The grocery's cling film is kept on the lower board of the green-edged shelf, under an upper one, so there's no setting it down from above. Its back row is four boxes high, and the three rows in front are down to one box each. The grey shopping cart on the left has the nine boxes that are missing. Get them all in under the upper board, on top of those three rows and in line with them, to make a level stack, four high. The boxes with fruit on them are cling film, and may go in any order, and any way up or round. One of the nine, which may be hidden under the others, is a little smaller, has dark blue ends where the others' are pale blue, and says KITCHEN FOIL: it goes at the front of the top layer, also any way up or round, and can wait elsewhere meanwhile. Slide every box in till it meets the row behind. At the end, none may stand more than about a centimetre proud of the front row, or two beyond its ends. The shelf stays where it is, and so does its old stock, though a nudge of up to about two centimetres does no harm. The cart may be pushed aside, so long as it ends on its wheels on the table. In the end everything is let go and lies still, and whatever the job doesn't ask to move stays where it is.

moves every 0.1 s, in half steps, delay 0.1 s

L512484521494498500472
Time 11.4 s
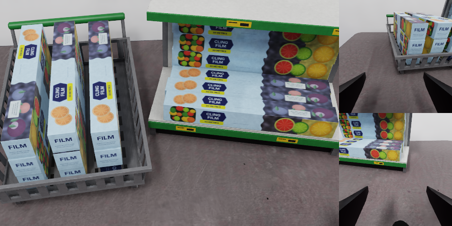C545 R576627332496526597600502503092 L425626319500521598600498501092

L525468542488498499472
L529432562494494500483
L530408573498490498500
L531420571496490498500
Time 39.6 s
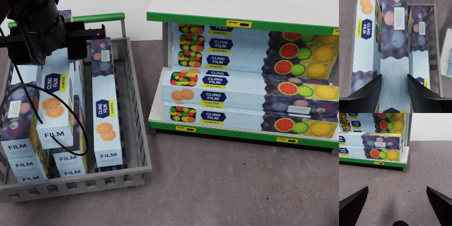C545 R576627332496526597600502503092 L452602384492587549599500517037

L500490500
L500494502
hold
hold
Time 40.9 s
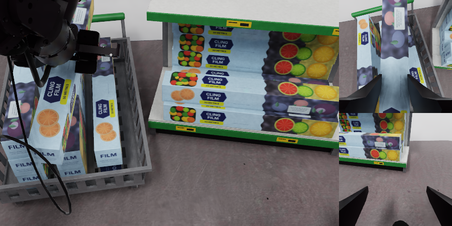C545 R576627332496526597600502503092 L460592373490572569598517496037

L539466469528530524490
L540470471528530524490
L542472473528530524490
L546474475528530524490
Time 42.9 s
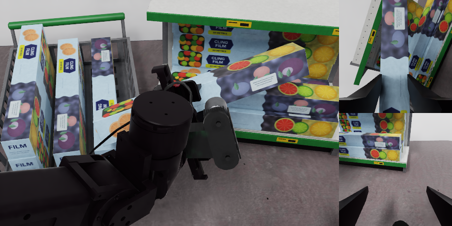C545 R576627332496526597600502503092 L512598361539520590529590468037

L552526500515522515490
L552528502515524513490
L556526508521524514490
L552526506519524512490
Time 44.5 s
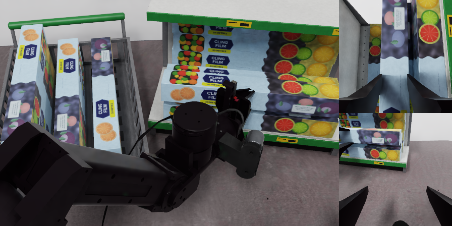C545 R576627332496526597600502503092 L537619384562505578499600495037

L506506531494502502490
L504508524
L503508514
L503508510484504501490
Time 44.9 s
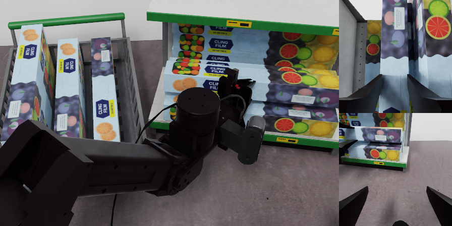C545 R576627332496526597600502503092 L537619389562507578498600493037

L503504512470504502490
L501504510470502504490
L500504502466502503490
L498510496462502503490
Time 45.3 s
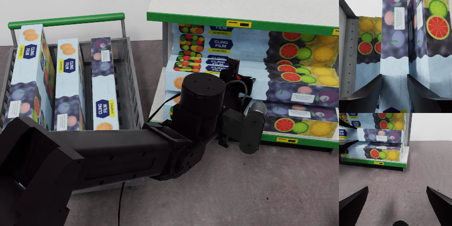C545 R576627332496526597600502503092 L538620391562521576495597476037

L499514492460502503490
L497516492464502503490
L496514494476502502490
L496510496488502501490
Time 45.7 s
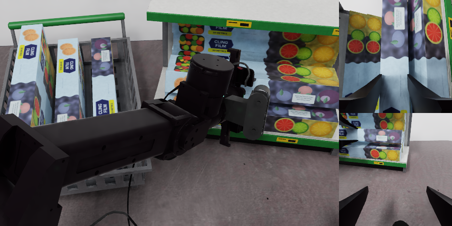C545 R576627332496526597600502503092 L538621390561538570493590457037

hold
hold
hold
L500500498498502500514
L500496500498502500513
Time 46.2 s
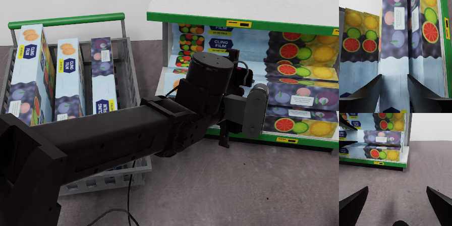C545 R576627332496526597600502503092 L538622390561538570493590457038

L500496498498502500511
L500498496
L501500490
L501500486
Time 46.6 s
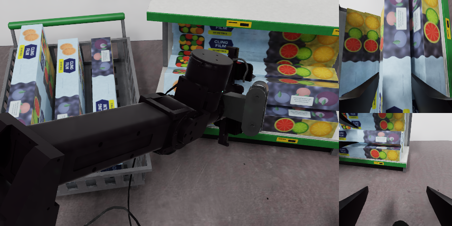C545 R576627332496526597600502503092 L537621390561539569493590456049

L500502480
L498504476
L493502461
L488502451
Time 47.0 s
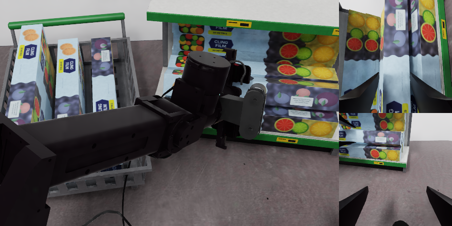C545 R576627332496526597600502503092 L536620387561539569493590456049

L465496455494492494500
L445494462491484489500
L456498478491486491500
L451496488489482489500
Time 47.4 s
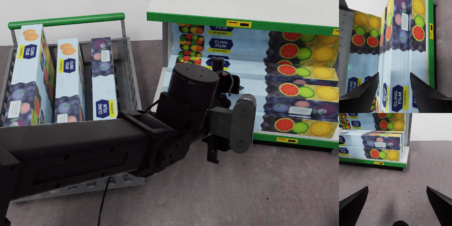C545 R576627332496526597600502503092 L529616378559538572500589454049

L435500489485476487500
L437500491485476489500
L436496495485476487500
L430500495483474485500
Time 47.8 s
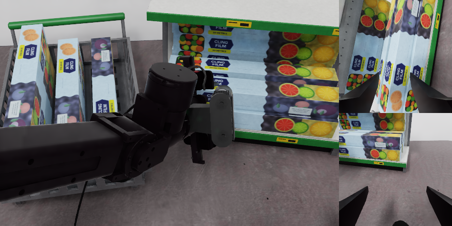C545 R576627332496526597600502503092 L518614377552538576512585449049

L438504495485478489500
L438502497485476487500
L432504495481474486500
L444506496483478489500
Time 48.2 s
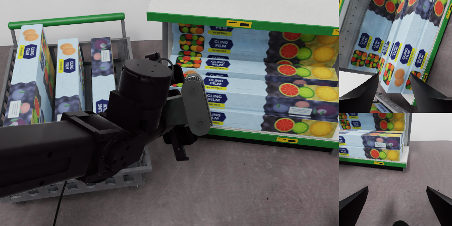C545 R576627332496526597600502503092 L505612377543541581529578445049

L438504497483476487500
L430506497481474486500
L444506498485478489500
L442504500483476487500
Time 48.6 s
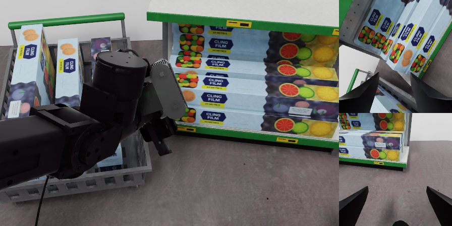C545 R576627332496526597600502503092 L494610377535543583543572445049

L434506497481474486500
L446506494483480489500
L442504498483476487500
L434506497479474484500
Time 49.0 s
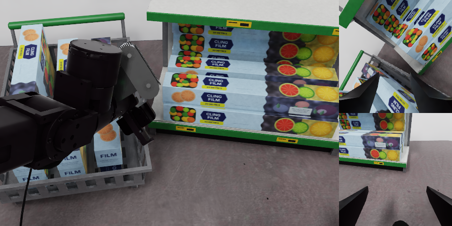C545 R576627332496526597600502503092 L483608378526548584556563446049

L452504496485480489500
L446498500485476487500
L440498499483472485500
L424494500479466480500
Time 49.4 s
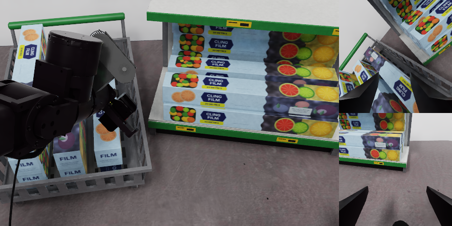C545 R576627332496526597600502503092 L471607378517555582571551451049

L422494500479464480500
L430498497477466480500
L434500497477466480500
L436500497477466480500
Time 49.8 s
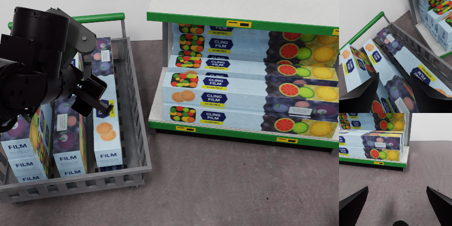C545 R576627332496526597600502503092 L459604378508561579585538463049

L440504497475466480500
L446510496473466480500
L450512494475466480500
L470514494483478487500
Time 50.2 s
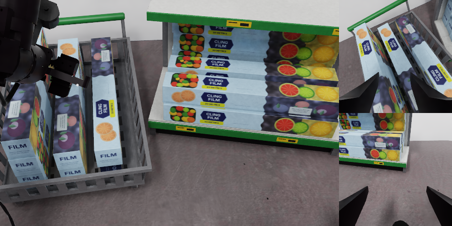C545 R576627332496526597600502503092 L447602379499569572595523479049

L474512494483478487500
L474510496481476484500
L478512496483480489500
L480514494483480489500
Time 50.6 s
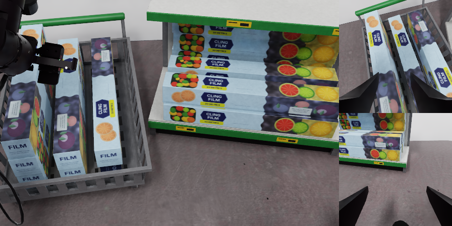C545 R576627332496526597600502503092 L441601379495576565599512494049

L484512495483480489500
L482512495485480489500
L486514495487486493500
L488514495487486491500
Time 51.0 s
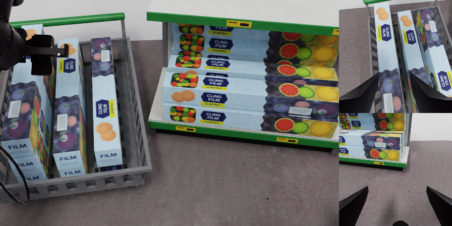C545 R576627332496526597600502503092 L439601379493580559600506504049

L488512495487484491500
L484512495485482489500
L486514495485484491500
L492514493488490495500
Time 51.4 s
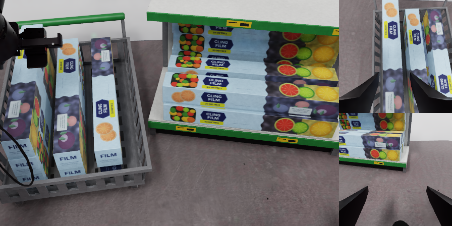C545 R576627332496526597600502503092 L436600379493584553599499515049

L500514494492496499500
L502512496
L500512496
L500514496
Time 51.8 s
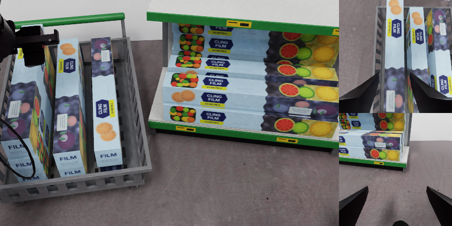C545 R576627332496526597600502503092 L435600379492585552599499517049

L500514496
L500512498
L498508498
L498504500
hold
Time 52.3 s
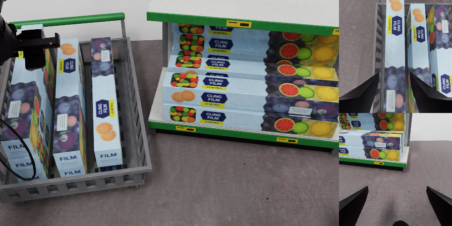C545 R576627332496526597600502503092 L435602378492586550599499517049

hold
L497520518500500500515
L496534532500502500515
L497538538500502500509
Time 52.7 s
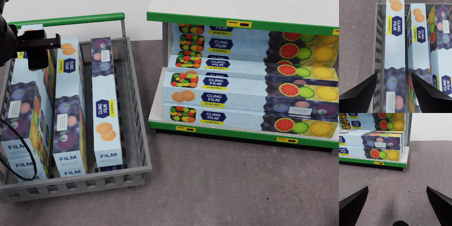C545 R576627332496526597600502503092 L435605381492586550599500517062

L498522526
L500512522
L500508524
L498512524
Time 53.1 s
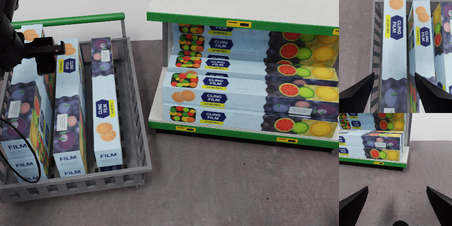C545 R576627332496526597600502503092 L435610385491587549599500517063

L498512520
L501508518
L501506516
L501506516
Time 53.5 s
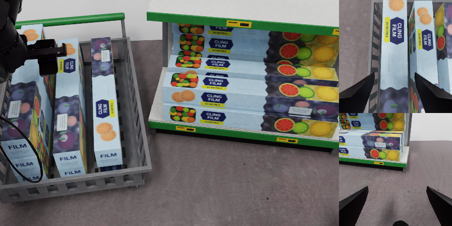C545 R576627332496526597600502503092 L434613387491587549599500517063

L499506516
L501504514
L501500510
L502498506
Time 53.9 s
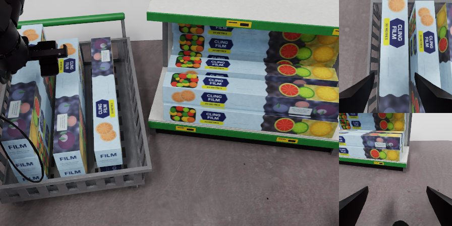C545 R576627332496526597600502503092 L434614389491587549598500517063

L502496506
L502496506
L502498504
L502498504
L502498502
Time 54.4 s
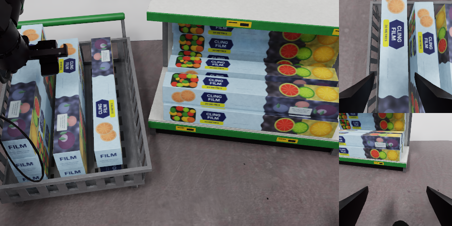C545 R576627332496526597600502503092 L434614389492586550599500517063

hold
hold
L500500500502502500460
L500500500502502500460
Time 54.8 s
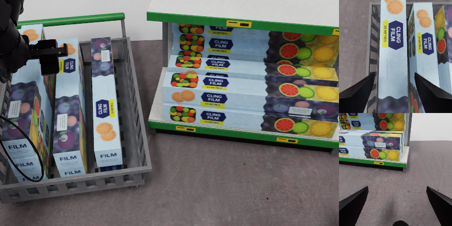C545 R576627332496526597600502503092 L434614390492586550599500516051

L500498500500500500460
L502496500500500498461
L502496498500500498463
L502498500500500500463
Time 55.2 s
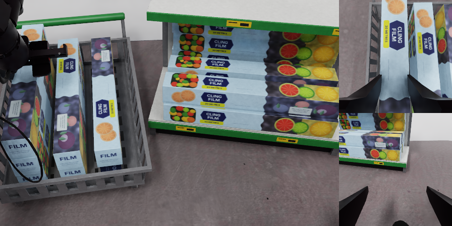C545 R576627332496526597600502503092 L434614389492586550599500516037

L500498500500500500463
L500496500
L500496500
L500488500
L500482502
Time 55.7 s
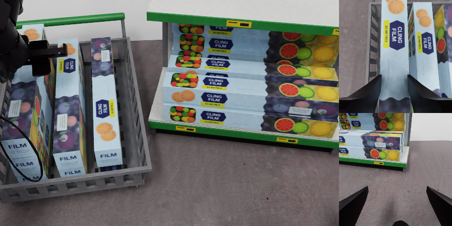C545 R576627332496526597600502503092 L434613389493586550599499516037

L501472492
L502468480
L502470476
L501466482
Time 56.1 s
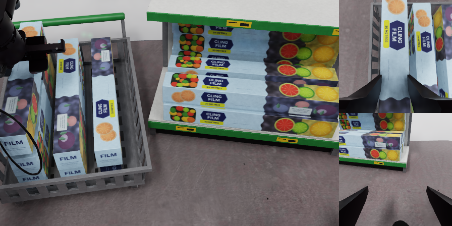C545 R576627332496526597600502503092 L434609387493587549599499516037

L501478492
L498488498
L498492500
L498492500
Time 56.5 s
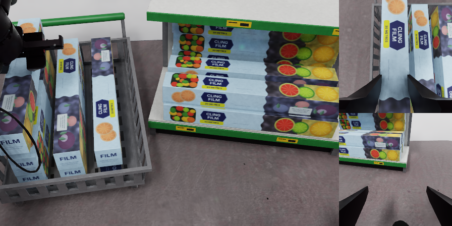C545 R576627332496526597600502503092 L434608386493587549599499515037

L498492502
L498492502
L498492502
L500492502
L500494500
hold
